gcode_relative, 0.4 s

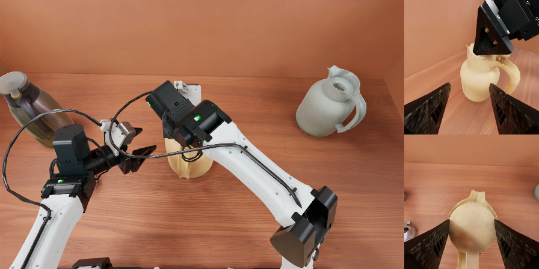R 372 30 256, 62 1 -79, 3 -100 1, 77. L 327 145 235, 61 -73 -31, -77 -64 1, 64. Camera 0 7 840, 50 -2 -87, 0 -100 2

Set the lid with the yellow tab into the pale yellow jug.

T1 G91 G1 X0.3 Y0.5 Z-0.2 A-0.2 B0.0 C-1.5 S53.7
T2 G91 G1 X0.0 Y0.0 Z0.0 A0.0 B0.0 C0.0 S63.8
